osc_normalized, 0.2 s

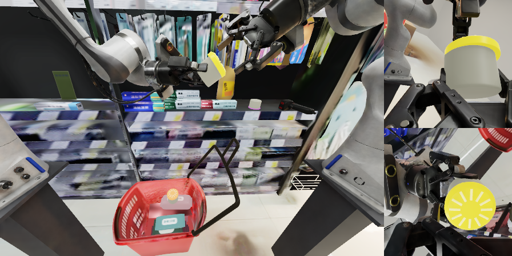R 75 -99 270, 11 77 -63, -68 -41 -61, 87. L 75 -56 237, -53 -85 5, -72 48 50, 62. Camera -306 2 268, 88 -3 -48, -2 -100 1

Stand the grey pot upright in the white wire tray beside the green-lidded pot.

[0.008, 0.063, -0.048, 0.006, 0.000, -0.003, -1.00, 0.000, 0.000, 0.000, 0.000, 0.000, 0.000, 0.50]
